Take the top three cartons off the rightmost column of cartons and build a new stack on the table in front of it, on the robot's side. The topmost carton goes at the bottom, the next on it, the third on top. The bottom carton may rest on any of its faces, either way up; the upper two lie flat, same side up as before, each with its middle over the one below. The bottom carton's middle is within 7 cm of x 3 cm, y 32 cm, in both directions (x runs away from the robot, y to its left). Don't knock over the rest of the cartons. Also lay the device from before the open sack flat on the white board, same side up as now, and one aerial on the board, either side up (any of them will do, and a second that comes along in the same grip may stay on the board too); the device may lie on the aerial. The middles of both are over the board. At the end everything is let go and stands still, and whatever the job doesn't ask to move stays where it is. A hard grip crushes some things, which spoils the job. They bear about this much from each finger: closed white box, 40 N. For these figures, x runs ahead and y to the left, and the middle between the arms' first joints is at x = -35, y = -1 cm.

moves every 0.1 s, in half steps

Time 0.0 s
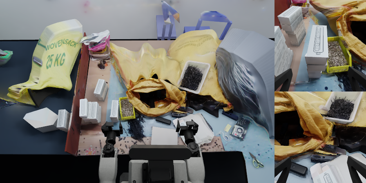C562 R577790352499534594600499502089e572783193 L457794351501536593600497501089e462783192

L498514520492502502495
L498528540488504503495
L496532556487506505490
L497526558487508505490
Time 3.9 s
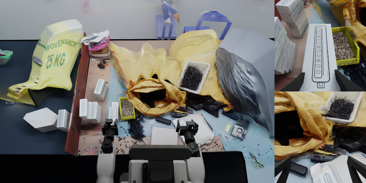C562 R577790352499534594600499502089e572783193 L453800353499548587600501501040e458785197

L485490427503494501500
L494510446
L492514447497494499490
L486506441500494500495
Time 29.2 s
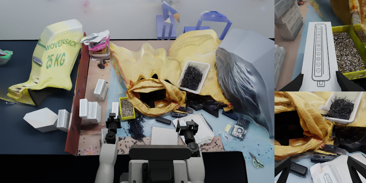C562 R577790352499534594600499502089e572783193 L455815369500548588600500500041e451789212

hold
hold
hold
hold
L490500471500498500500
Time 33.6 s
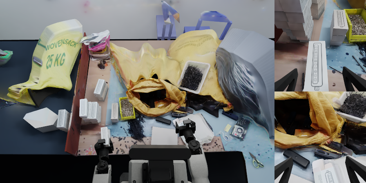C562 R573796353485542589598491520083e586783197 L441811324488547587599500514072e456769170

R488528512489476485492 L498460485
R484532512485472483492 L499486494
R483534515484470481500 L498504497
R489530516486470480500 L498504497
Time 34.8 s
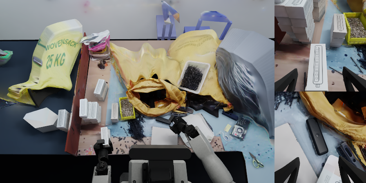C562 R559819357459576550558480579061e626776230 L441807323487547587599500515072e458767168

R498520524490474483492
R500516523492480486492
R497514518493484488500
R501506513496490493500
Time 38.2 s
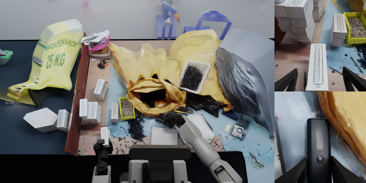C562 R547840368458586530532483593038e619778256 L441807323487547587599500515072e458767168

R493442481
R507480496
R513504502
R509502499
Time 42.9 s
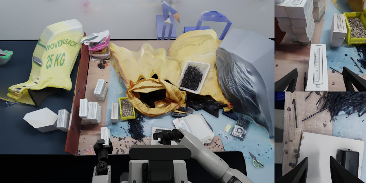C562 R533831327450587504495493600034e633771246 L441807323487547587599500515072e458767168

R461498465494492501500
R470498476496494500494
R476498479496494500494
R477498481496496500494
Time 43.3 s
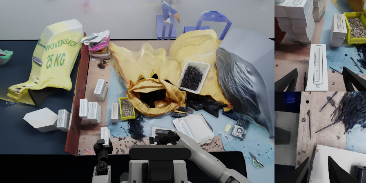C562 R527832321450587498490497599028e631773246 L441807323487547587599500515072e458767168

R478498483497496499500
R479498484497496499500
R484496489
R487496494498498501500
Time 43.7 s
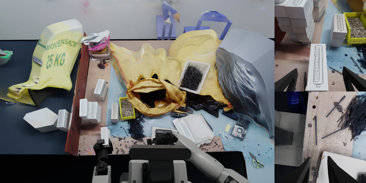C562 R524832317450587495488499599027e630774247 L441807323487547587599500515072e458767168

R489498493
R488498491498498501500
R488498491498498501500
R491498493
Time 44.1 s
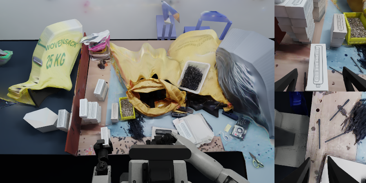C562 R522832315450586493486500599027e629774247 L441807323487547587599500515072e458767168

R495496499
R497496502
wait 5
R480516498
R460532495500498500500
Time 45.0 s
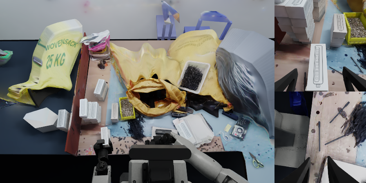C562 R520832315450586493486500599027e628775247 L441807323487547587599500515072e458767168

R446542490
R445540493498496501500
R457540497
R464540502
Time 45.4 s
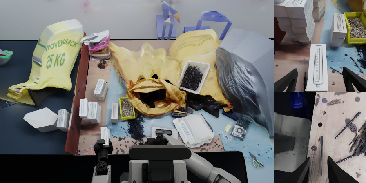C562 R510841313451586491484501599027e619780249 L441807323487547587599500515072e458767168

R479534500
R492528498
R497518499
R500514500
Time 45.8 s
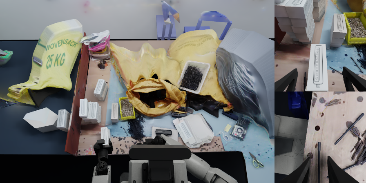C562 R508845314450586491484501599027e616781249 L441807323487547587599500515072e458767168

R502512499
R501512497
R499510498
R501512497
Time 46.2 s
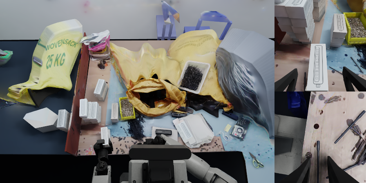C562 R508847314450586491484501599027e616781249 L441807323487547587599500515072e458767168

R501508497500500500495
R501506497500500500495
R501506497500502500490
R499506498500502500490
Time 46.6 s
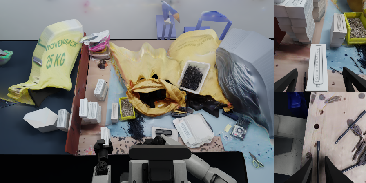C562 R508847314450586491484501599016e616781249 L441807323487547587599500515072e458767168

R502506499500500500490
R501506497500500500493
R502506499502502499495
R501506502502502499495
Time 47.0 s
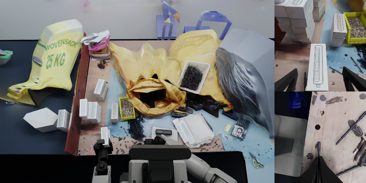C562 R508847314450586491484501599003e616781248 L441807323487547587599500515072e458767168

R501504502
R501504502
R501504502
R501504502
R510466497502500499505
R518426494
R513436490
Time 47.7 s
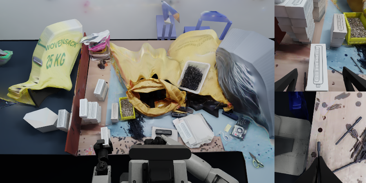C562 R508840312450586492484500599003e618781248 L441807323487547587599500515072e458767168

R511474498
R506500499
hold
R501496497
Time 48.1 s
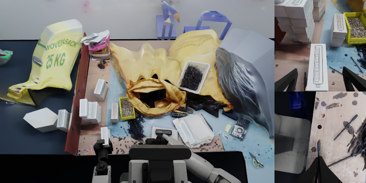C562 R510839313450587493484500599003e620780248 L441807323487547587599500515072e458767168

R501496497
hold
hold
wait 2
R525496515500502500500
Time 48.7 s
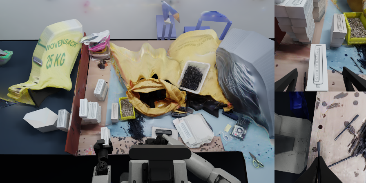C562 R510838312450586492484500599003e620779248 L441807323487547587599500515072e458767168

R550494531
R571494542500506500500
R557498534
R550500526
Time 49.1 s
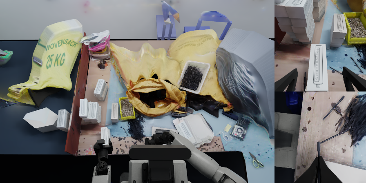C562 R520837320450587494488500599003e625776249 L441807323487547587599500515072e458767168

R553498527500502500500
R560494535500504500500
R552498530
R547508521501504497500
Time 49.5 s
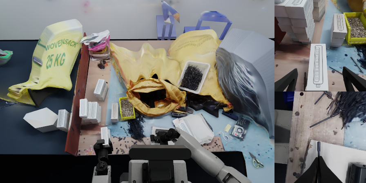C562 R530836325450587495490500599003e630773249 L441807323487547587599500515072e458767168

R538512517
R533512518
R531510517
R521506513500502500500
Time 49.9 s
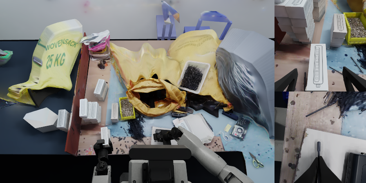C562 R535838328450587495490500600003e632772249 L441807323487547587599500515072e458767168

R514510508
R509514504
R506516503
R506514503
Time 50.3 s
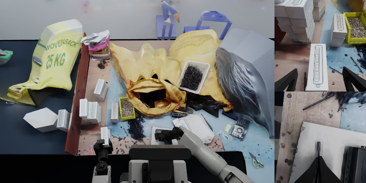C562 R538840329450587495491501600003e632772249 L441807323487547587599500515072e458767168

R505512504
R506514503
R505510504
R502506503500500500515
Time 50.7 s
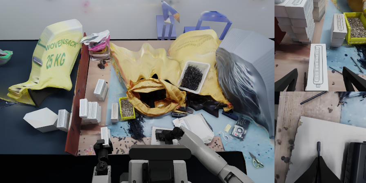C562 R539843330451587495491501600005e632772249 L441807323487547587599500515072e458767168

R500502500501500502515
R498500501501500502511
hold
hold
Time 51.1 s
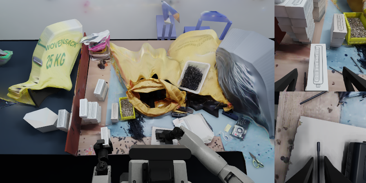C562 R539843330450587495491500600016e632771249 L441807323487547587599500515072e458767168

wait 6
R519472501
R536444502
R550426503
R561430509
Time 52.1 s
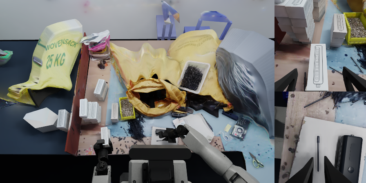C562 R544832331449586496491499600016e638767249 L441807323487547587599500515072e458767168

R558432503
R550432498
R532460495
R514488496
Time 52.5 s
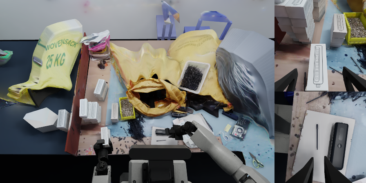C562 R553821332450586497491499600016e645761248 L441807323487547587599500515072e458767168

R503504494
R496504493
R500502496
hold
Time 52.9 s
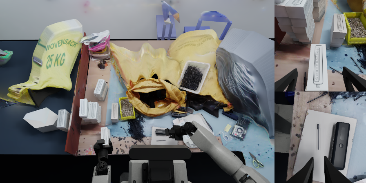C562 R553821332450586496491499600016e645761248 L441807323487547587599500515072e458767168

hold
hold
hold
hold
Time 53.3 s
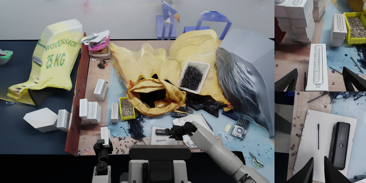C562 R553821331450586496491499600016e645761248 L441807323487547587599500515072e458767168

hold
hold
hold
hold
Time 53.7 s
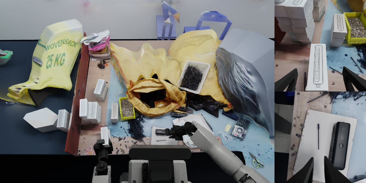C562 R553821331450586496491499600016e645761248 L441807323487547587599500515072e458767168

hold
hold
hold
hold
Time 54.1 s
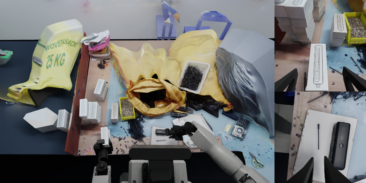C562 R553821331450586496491500600016e645761248 L441807323487547587599500515072e458767168

done
